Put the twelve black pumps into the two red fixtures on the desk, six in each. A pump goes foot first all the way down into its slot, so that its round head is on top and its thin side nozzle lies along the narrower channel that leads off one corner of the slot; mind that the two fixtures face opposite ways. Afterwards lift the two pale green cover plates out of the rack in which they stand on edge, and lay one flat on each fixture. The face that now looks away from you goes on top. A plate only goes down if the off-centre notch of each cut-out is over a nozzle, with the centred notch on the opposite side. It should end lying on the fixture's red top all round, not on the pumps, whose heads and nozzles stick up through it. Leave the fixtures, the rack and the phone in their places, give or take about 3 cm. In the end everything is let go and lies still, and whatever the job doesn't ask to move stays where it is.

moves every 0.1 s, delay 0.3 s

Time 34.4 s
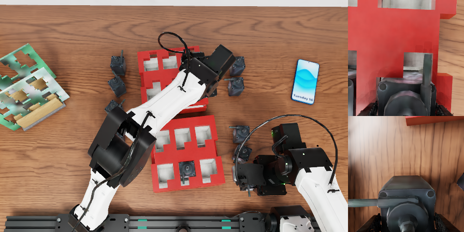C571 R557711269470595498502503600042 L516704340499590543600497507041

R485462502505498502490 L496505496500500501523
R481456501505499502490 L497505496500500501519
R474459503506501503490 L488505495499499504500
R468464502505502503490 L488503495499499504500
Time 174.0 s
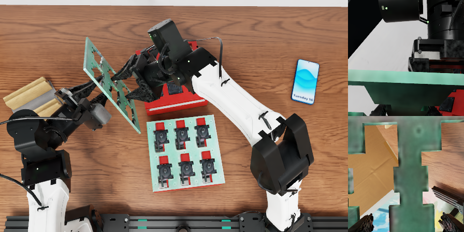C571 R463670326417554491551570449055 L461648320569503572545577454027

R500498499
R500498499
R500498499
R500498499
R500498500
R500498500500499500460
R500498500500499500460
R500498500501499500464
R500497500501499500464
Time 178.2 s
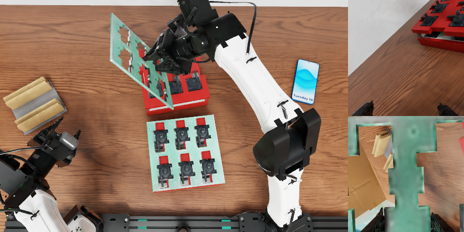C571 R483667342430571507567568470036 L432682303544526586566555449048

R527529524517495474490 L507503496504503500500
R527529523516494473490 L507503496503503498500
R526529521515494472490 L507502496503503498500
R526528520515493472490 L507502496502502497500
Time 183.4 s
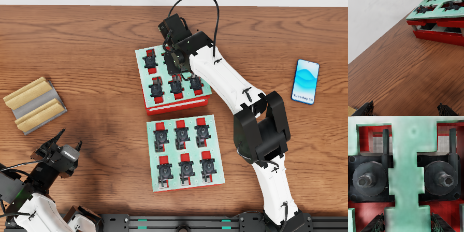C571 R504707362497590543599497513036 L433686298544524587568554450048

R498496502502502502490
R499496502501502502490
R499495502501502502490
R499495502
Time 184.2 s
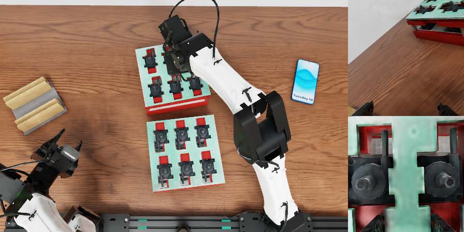C571 R504707362496590543599499511036 L433686298544524587568554450048

R499496502
R498497501
R498498501
R499498501
R499498501
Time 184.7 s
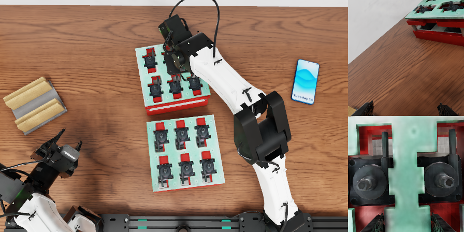C571 R504706362496590543599499511036 L433686298544524587568554450048

R499498501
R499498501
R499498501
R500498502
R500498501
R499498501
R499498501
R499500502
R499501503
R499503503
R499506502
R500508501
R501510499
R501511499
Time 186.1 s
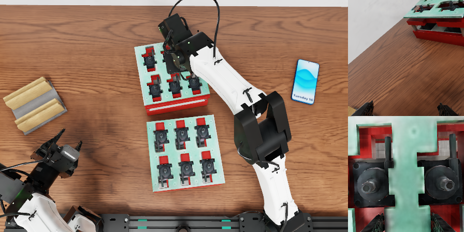C571 R504706363495589545599500511036 L433686298544524587568554450048

R502511497
R502511496498500498514
R502510496498500498512
R503509496498500498511
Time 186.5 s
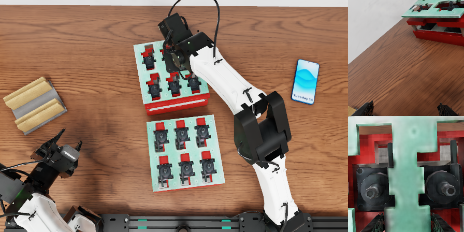C571 R503705364494589546599501511036 L433686298544524587568554450048

R504511495497500498500
R504511495497500498500
R504509495497500498500
R504506495498500498500
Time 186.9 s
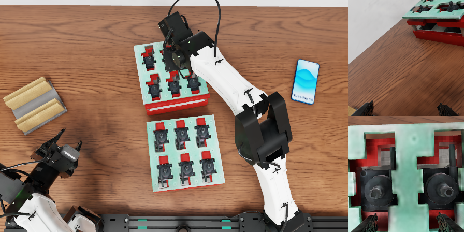C571 R503703364493588547599501511048 L433686298544524587568554450048

R504504495
R504505494498500498500
R504508494497500498500
R506513489495500496460
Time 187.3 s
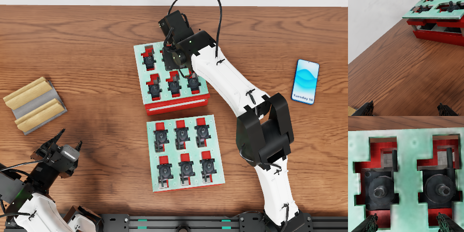C571 R502701364492587549599502511048 L433686298544524587568554450048

R507517485493500495460
R508521481491500494475
R508525480490500493494
R506530482490500494500
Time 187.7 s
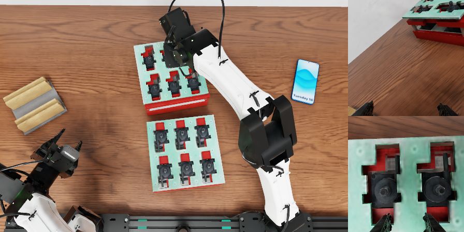C571 R502697364491586550599503511016 L433686298544524587568554450048

R504533486491500494500
R504532487491500494500
R504535488491500494500
R504537489491500494500
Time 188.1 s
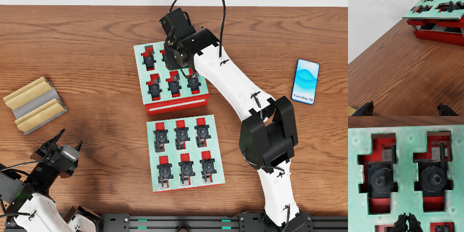C571 R504697362493588548599502511000 L433686298544524587568554450048

R503540490491500494500
R503543490491500494500
R503544490490500494500
R503544489490500494500
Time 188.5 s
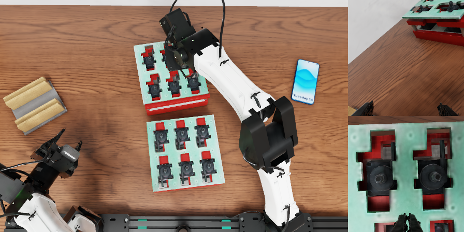C571 R504697361493588547599501511000 L433686298544524587568554450048

R503544490490500494500
R503544489490500494500
R503544490490500494500
R503544490490500494500
R503540490491500494500
R503529492494500495500
R503516494497500497500
R503515495497500498500
R503515495497500498500
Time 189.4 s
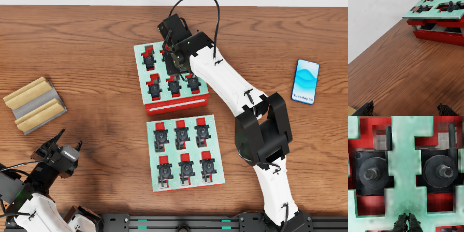C571 R504705360496591542599499511000 L433686298544524587568554450048

R503515495497500498500
R503514495497500498500
R503514495497500498500
R503514495497500498500
R503514495496500498500
R503514495496500498500
R503514495496500498500
R503514495497500498500
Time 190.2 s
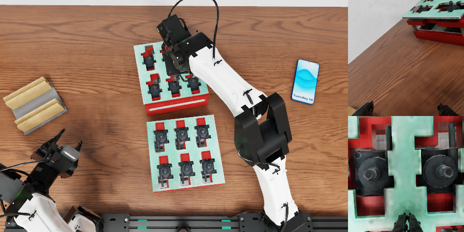C571 R504705360497590543599498511000 L433686298544524587568554450048

R503514495497500498500
R501505498499500500500
R500496502501500502500
R500491502
R500487502502500503500
R499485505504500503540
R498484508505500504540
R497485508504500504534
R497487507504500504512
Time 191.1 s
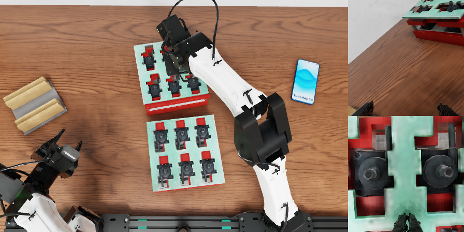C571 R504705360498590543599497511008 L433686298544524587568554450048

R498488507503500504506
R498490507503500504500
R499493507503500503500
R500496507502500502500
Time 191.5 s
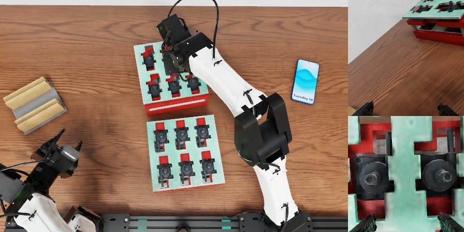C571 R504704361497590544599498511050 L433686298544524587568554450048

R501495506
R501498507
R501500508
R501502508
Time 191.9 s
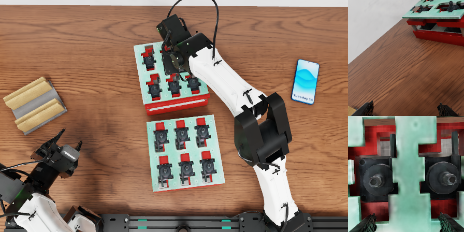C571 R503704361495589545599500511050 L433686298544524587568554450048

R501502506
R502500505
R503499504
R503498503
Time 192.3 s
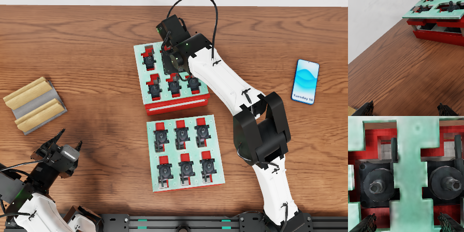C571 R502706363495589546599500511050 L433686298544524587568554450048

R503498503
R503498503
R503498503
R501498502
R501498502
R501498502
R501498502
R501498502
R501498502
R500498502
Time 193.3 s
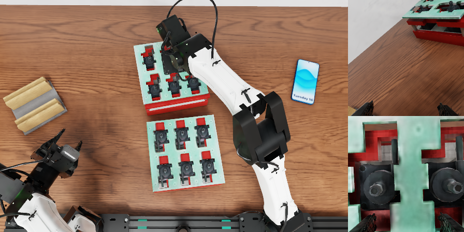C571 R502706363494589546599501511050 L433686298544524587568554450048

R500498502
R500498502
R500498501
R500498501
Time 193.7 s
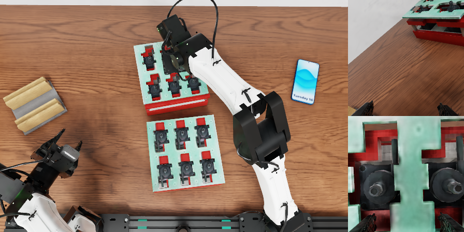C571 R502706363494589545599501511050 L433686298544524587568554450048

R500498501
R501499501
R501500501499500500500
R502501501
R503501501
R502500500500500500460
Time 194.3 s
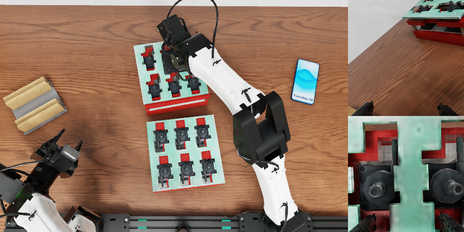C571 R502706363494589545599501512050 L433686298544524587568554450048

R501500499500500500460
R501499499500500500465
R499496498500500501465
R498496498500500501464
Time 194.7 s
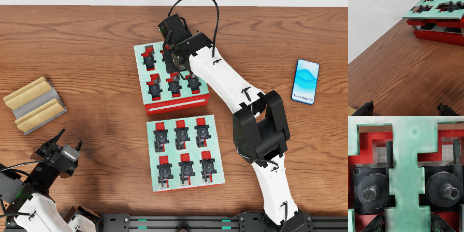C571 R503707364495589545599500512036 L433686298544524587568554450048

R498496498
R499495498
R499492498500500502490
R500490497
R501490496
R501490495499500502490
R502490494
R502490494499500501490
R502490495
R501489495
R501489495
R501489496
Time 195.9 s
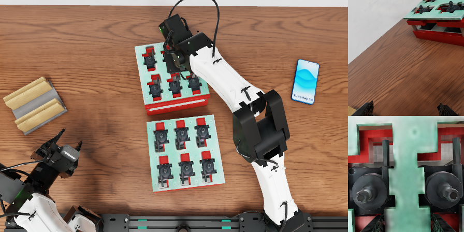C571 R504708364495589544599500512036 L433686298544524587568554450048

R501490498
R500490500
R500490501
R500491502
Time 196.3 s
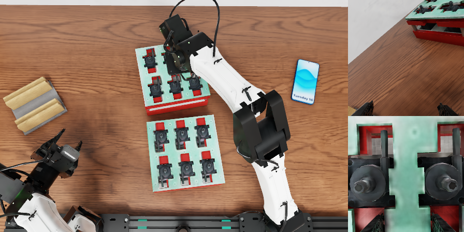C571 R504708362495591542599500512036 L433686298544524587568554450048

R500492502
R500492503
R500493503
R499494503
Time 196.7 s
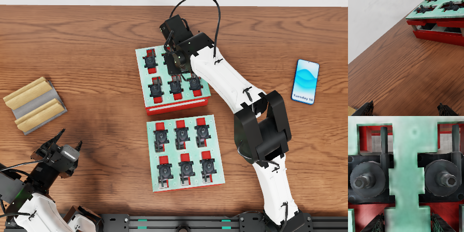C571 R504707361495591542599500512036 L433686298544524587568554450048

R499495503
R499497503
R499498502
R499498502
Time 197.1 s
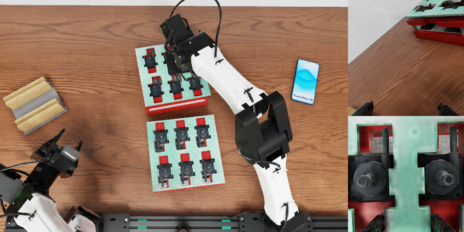C571 R504706361495590542599500512036 L433686298544524587568554450048

R499498502
R499498502
R499498502
R499498502
R499498502
R499498502
R499498502
R499498502
R499498504
R498498505502501502490
R499502504
R499506503
R501508500
R501509499
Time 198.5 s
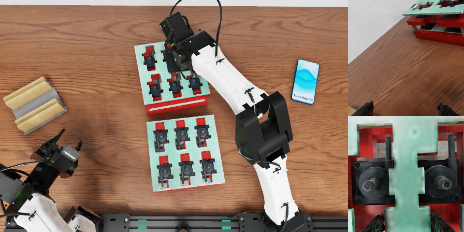C571 R504704363493589544599501512036 L433686298544524587568554450048

R501511499
R502513498498500498490
R502516497497500498490
R502519497496500498490
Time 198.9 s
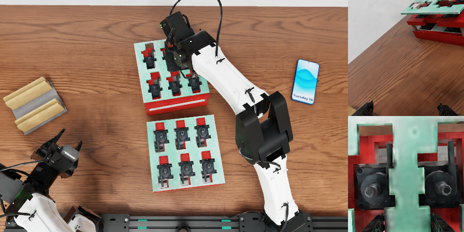C571 R503704364493589546599502511036 L433686298544524587568554450048

R502519497496500498490
R502519497496500498490
R502518497496500498490
R502519497496500498490
R502519497496500498490
R502518497497500498490
R502518498497500498490
R502516497497500498490
R501512498
R501506498
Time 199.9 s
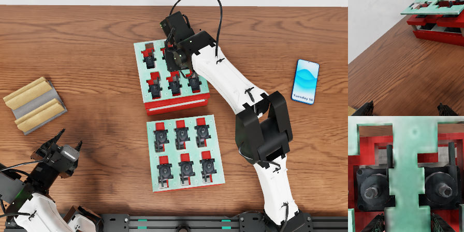C571 R503705364493589545599502511036 L433686298544524587568554450048

R501503499
R501503498
R501503499
R501503499
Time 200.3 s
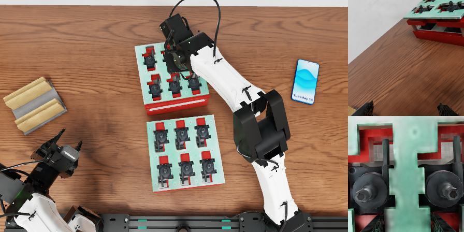C571 R504708364494590544599501511036 L433686298544524587568554450048

R500503498
R500503498
R501503499
R501503498
R500503499
R500503498
R501501498
R501500497
R502500497
R502500496
R502500496
R502500496
R502500496
R502500496
R502500496499500499514
R502500497499500499512
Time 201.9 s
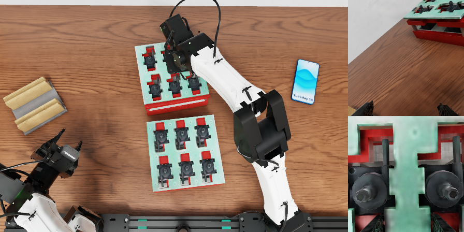C571 R504708364494589544599502511036 L433686298544524587568554450048

R501500497499500499511
R502500498
R502500498
R502500499
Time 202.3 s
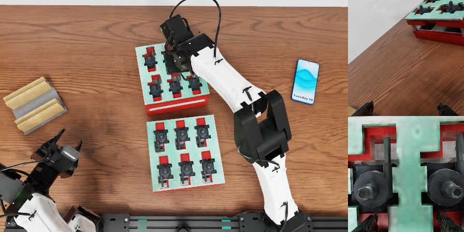C571 R503708363493590544599502512047 L433686298544524587568554450048

hold
hold
hold
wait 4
R500500500500500500489
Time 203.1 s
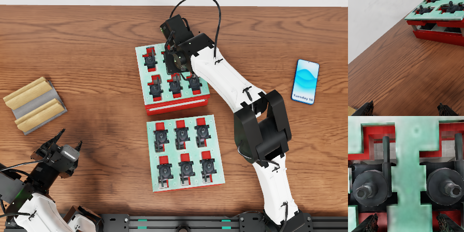C571 R504708363493590544599502512047 L433686298544524587568554450048

R500500500500500500489
R500499501500500501484
R499499501500500501489
R500499500500500501489
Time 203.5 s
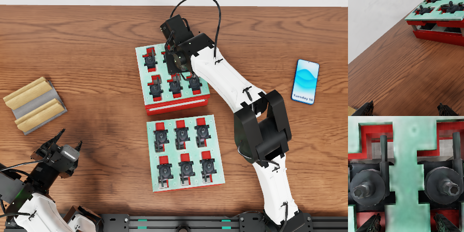C571 R504708363494590544599501511038 L433686298544524587568554450048

R500499500500500501489
R500499498500500501489
R501499496
R501499495
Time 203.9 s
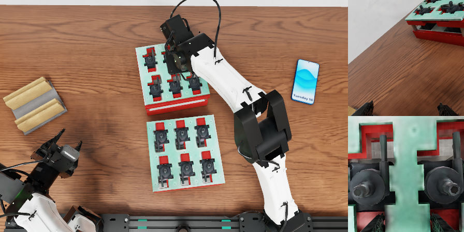C571 R504708363494590544599501511036 L433686298544524587568554450048

R501499495
R501499496
R501499496
R501499497
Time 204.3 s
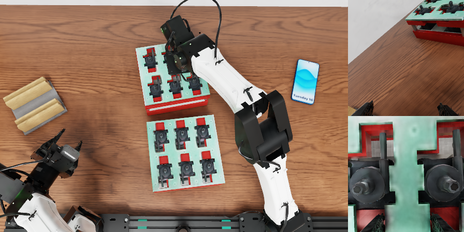C571 R504708362494590544599501511036 L433686298544524587568554450048

R500499497
R500499498
R500499498
R500499498
